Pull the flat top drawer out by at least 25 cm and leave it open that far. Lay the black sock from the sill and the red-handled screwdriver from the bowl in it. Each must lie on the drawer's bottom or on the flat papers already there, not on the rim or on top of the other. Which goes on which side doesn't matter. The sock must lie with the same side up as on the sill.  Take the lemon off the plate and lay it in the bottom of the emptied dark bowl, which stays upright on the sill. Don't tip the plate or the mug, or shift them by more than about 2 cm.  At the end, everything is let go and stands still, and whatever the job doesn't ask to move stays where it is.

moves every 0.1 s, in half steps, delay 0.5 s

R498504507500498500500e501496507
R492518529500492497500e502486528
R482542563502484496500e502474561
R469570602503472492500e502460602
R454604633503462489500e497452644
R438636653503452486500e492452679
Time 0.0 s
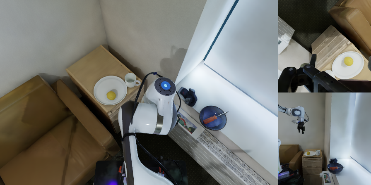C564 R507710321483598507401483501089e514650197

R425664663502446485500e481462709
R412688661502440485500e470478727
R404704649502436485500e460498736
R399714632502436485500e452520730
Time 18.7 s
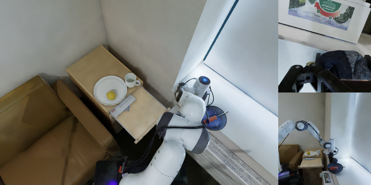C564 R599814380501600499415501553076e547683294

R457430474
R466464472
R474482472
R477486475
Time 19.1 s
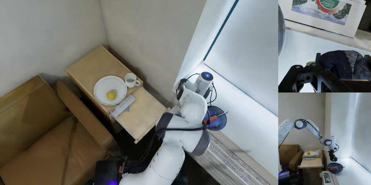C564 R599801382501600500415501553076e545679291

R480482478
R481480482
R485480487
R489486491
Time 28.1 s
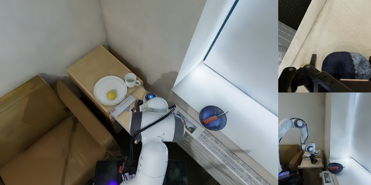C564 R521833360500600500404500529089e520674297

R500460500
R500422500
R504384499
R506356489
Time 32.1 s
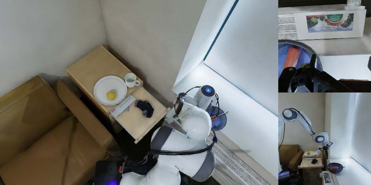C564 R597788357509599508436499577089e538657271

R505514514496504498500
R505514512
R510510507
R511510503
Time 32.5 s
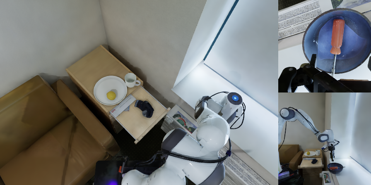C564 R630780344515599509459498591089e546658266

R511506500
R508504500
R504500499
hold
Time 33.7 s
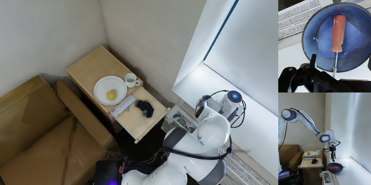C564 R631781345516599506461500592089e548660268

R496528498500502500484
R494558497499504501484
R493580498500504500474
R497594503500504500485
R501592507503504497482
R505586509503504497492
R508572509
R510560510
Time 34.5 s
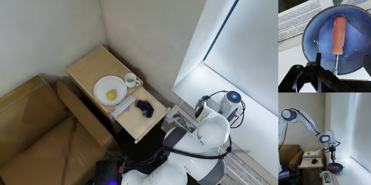C564 R630784345515599505462501593074e548661269

R511548512
R512540513
R514530515
R514524515
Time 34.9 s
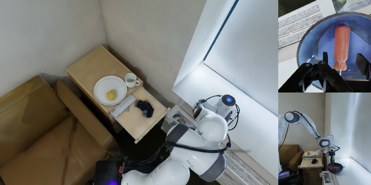C564 R629797344514599504464502593055e552666273

R514518515
R512514513
R512510513504500496460
R512510510504500496460
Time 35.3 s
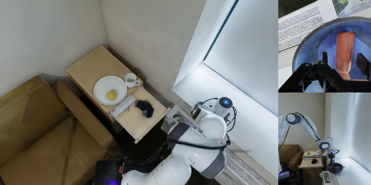C564 R629803344514599504465502594056e553669275

R512510510506500497460
R511510512506500497460
R508510509504500499468
R505508506501500499471
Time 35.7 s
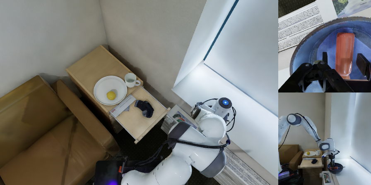C564 R629805344514599504465502594054e554670276

R503508503500500500471
R500508500500500500471
R499508499
R497506497
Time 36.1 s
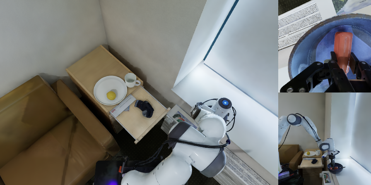C564 R630805345515599505465501594029e554670276

R497506497
R497506497
R496464496
R494420497
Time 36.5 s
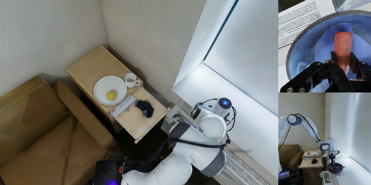C564 R631805346516599506465500594029e555671277

R470382497
R445344497
R444362495
R416360488
R399362482
R413392477
R434420476
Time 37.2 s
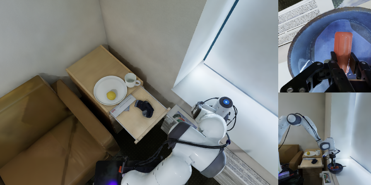C564 R631802346516598506465500594028e554670276

R457448474
R471466475
R477472478
R481472482
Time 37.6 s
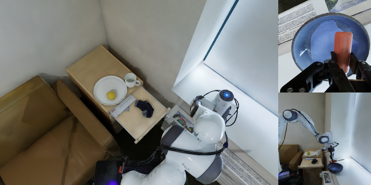C564 R624784349517598506465500594028e546660270

R484468485
R486472491
R490480495
R494492500
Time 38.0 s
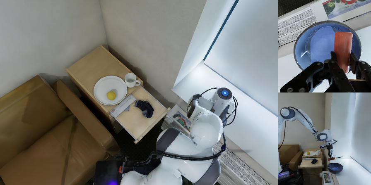C564 R619780348516598506465500594029e541656267

hold
R503508503
R506508503
R507506505
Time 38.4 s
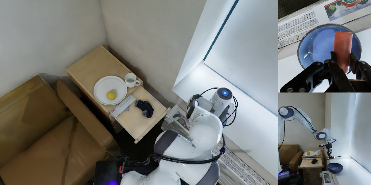C564 R617776346516599505465501594029e540654265

R507506505
R507506505
R507506505
R507504505
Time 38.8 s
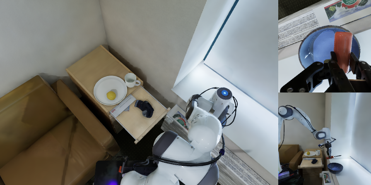C564 R616775345516599505465501593029e538653264

R507502507
R507500507
R507498507
R505498506
R504500504
hold
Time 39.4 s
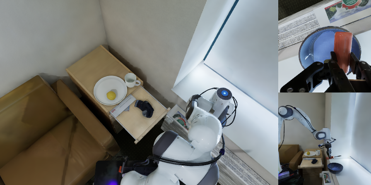C564 R616776345515599505465501594029e539654264

hold
hold
R487504507500494500490e499500501
R455514520497482503490e490500507
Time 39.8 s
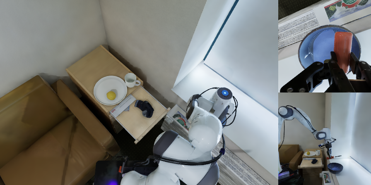C564 R617776346516599505465501594029e539654264

R408528539493460504490e480500516
R351546557488438505490e466500526
R295564564484416506490e451498532
R250574560481398506490e436498534
R221582543480382505490e427496533
R300556517484414504490e444494519
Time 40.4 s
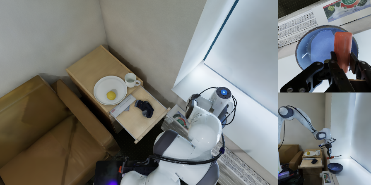C564 R615777348515599506461501592029e539654265

R295556494484408504490e440494515
R289558472483396505490e434494512
R258566454480380505490e422494510
R241570435480374505490e415494508
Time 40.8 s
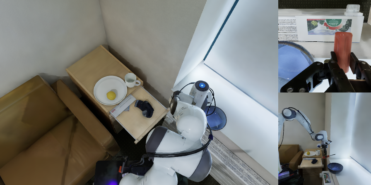C564 R585786359510599503427506568029e533655271

R254564417480378505490e415494502
R293554406483388505490e424494494
R339542406484402504490e435492489
R387530417487422504490e452492487
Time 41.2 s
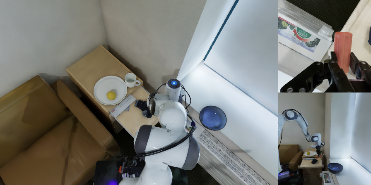C564 R550796362507600498403507523029e523655275

R434518438491446503490e468492486
R475506461496468501490e485492487
R498500477499484501490
R510496485500492500490
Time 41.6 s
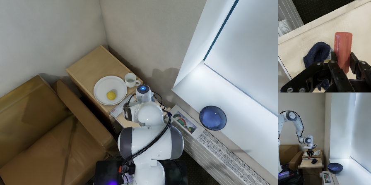C564 R511806352507599492407503463028e511656278

R510496488
R510496488
R510496488
R509494489
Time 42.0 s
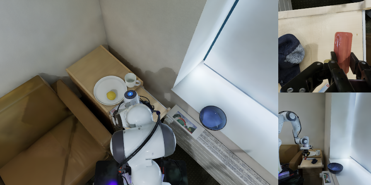C564 R499810345508599489420500440028e506656277

R505492490
R502490493
R497490494
R497492497
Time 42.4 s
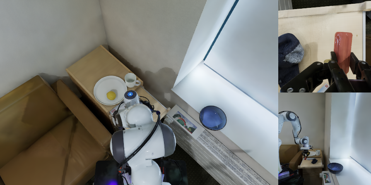C564 R499810344508599489421500438028e506656277

R499494499
hold
hold
hold
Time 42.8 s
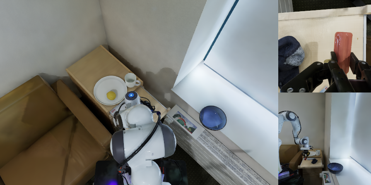C564 R500810343509599489422500437028e506656277

hold
hold
hold
hold
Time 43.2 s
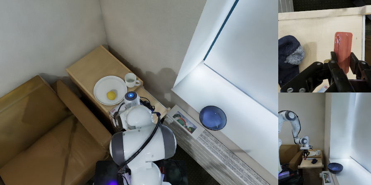C564 R500809343509599490422500437028e506655276

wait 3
R497532500
R497562500
R496562501
R496576504
R497582508
R497580514
R497578517
R496570520
R496560520
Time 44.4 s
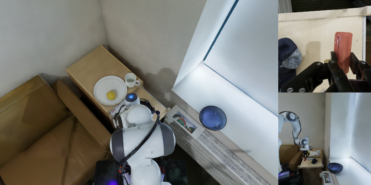C564 R500814341508599489422499437028e505657279

R498546518
R498536518
R499524517
R499518517
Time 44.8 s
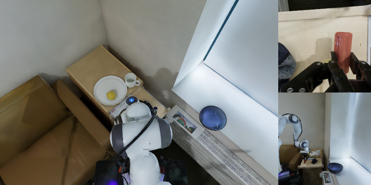C564 R500824340508599488422499437028e504662286

R499514514501500499519
R499512514501500499519
R498512513501500499519
R500512511501500499512
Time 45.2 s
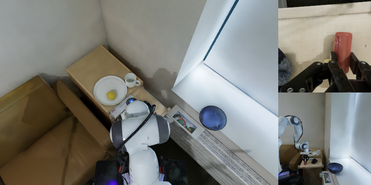C564 R500829341508599488422498438028e503666290

R500512508
R500512506
R500508503
R500504503
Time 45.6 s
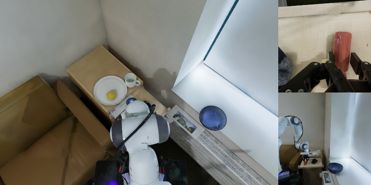C564 R500829342508599488422499438040e503667290

hold
hold
R501496499
R501496499
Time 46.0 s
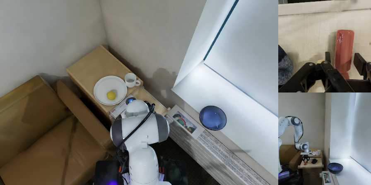C564 R499831343508599489422499438048e503668291

R499456501
R497416503
R481380521500500500521
R465354530497500500521
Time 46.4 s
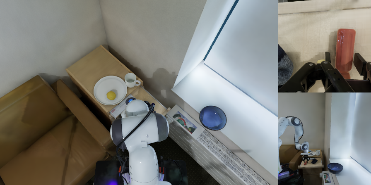C564 R499831343508599489422500438048e503669292

R448346538496500501538
R436348543496500501528
R448392524496502504519
R465436503494502503509
R479474486493502504500
R487494480493502504500
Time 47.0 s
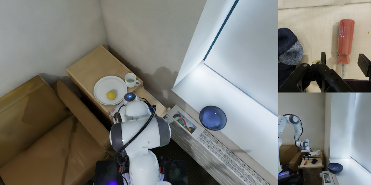C564 R497819349509599491422502437066e504662285

R485496481493502504500
R485496481493502504500
R486496485494502503500
R490494490
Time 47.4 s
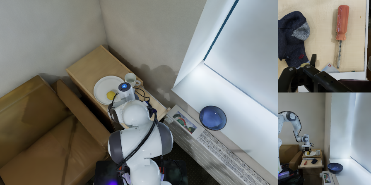C564 R492803356510599492423503437089e504656278

R494494497
R499494499
R501494501
R501494501
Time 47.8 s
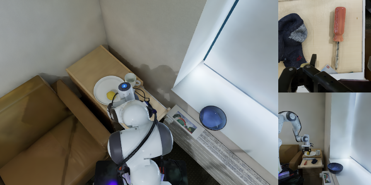C564 R491803354509599490422501438089e504656278

R501496501
hold
hold
hold
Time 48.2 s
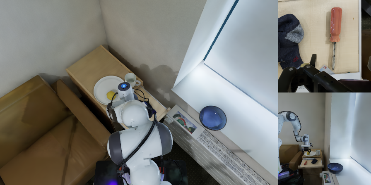C564 R490803353508599489422499438089e503656277

hold
R494500511e497504506
R474496543504504502500e491514519
R446490586507510502500e480530537
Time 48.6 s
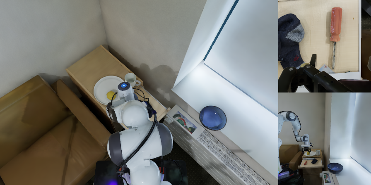C564 R490802353508599489422500438089e503656277

R413488630510516505500e465548560
R381490660510520505500e450570579
R360498673510524505500e440588591
R355504670510524505500e434600594
R361512653508524506500e433602587
R383518627507520505500e441596574
R421522595504516502500e453580558
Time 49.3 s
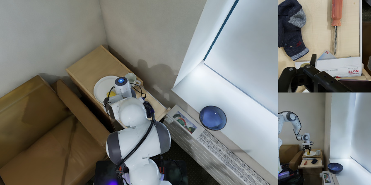C564 R482797364506600493420500440089e501658279

R459526562501512499500e470558541
R489526541500510497500
R503524527500508497500
R508522520500508497500
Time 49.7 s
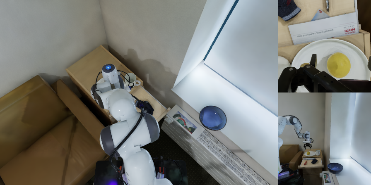C564 R460792385500600498415499448089e494666288

R508522514500506497500
R507522513500506497500
R505522512
R503516509
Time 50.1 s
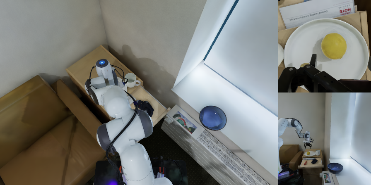C564 R451792392499600499413499450089e489673292

R500508506
hold
hold
R501496499
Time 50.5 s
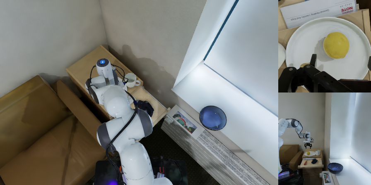C564 R452794394499600499412499452089e489674293

R504496499
R504498496
R504498496
R503498497
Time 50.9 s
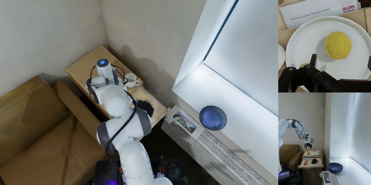C564 R452796395500600499412499453089e488676295

R503498497
R503498497
R503498497
R500528497
R497558497
R496560498
R493574504
R491580508
R494580511
R494578514
R494566514
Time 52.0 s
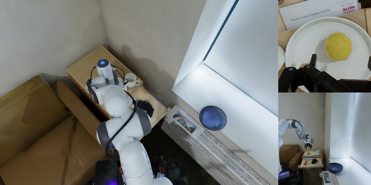C564 R452798394500600498412499453089e488677295

R492556518
R492542518
R491530519
R492520518
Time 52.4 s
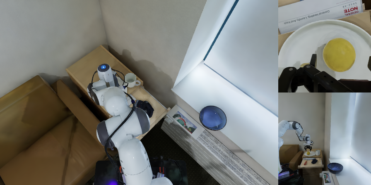C564 R452808393501600498412499453089e487681298

R492514518
R492512518506500500460
R492512518506500500460
R494512517506500500460
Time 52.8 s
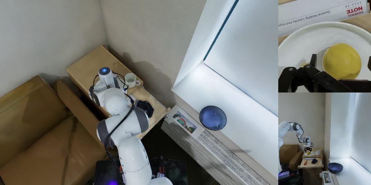C564 R452815392501600498412499453089e486685300

R495512513503500500460
R497510508503500500460
R498512507501500499460
R498510504503500500460
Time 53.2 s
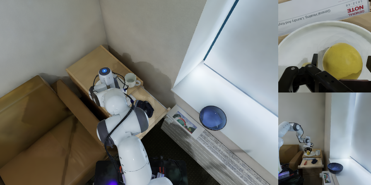C564 R452816393501600498412500453080e486686300

R498510504501500501460
R500510503
R501510501
R501510501
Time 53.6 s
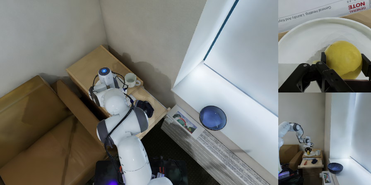C564 R452816394501600499412500453061e486686300

R500510500
R503478497
R504446496
R516418482
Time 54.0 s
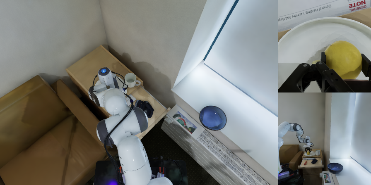C564 R451816395501600500412501453061e486687300

R528390466
R542370445
R552358424
R545384422493500498490
R537416428492498500490
R525446439492498500490
R520466448492496500490
